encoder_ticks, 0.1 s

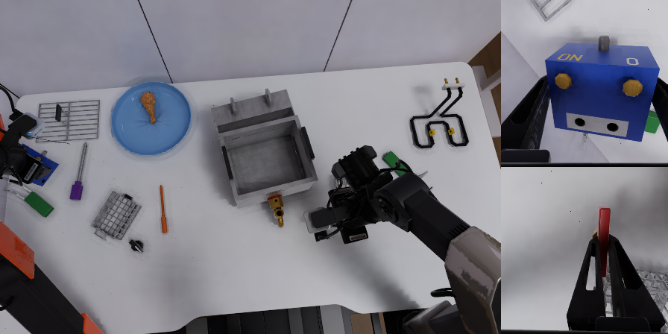R joints 25 103 -74 52 19 -72, 243 -153 77, -5 34 -94, 99 15 0, 8. L joints 20 132 -124 63 -4 57, 443 488 71, 26 6 -96, -57 -80 -21, 77. Camera 168 20 837, 27 -3 -96, -10 -100 0
2338,3217,1204,2641,2262,1233,8,2278,3548,637,2761,2003,2696,77

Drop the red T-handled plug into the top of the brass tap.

2384,3224,1030,2802,2259,1275,0,2231,3374,883,2609,1984,2589,36
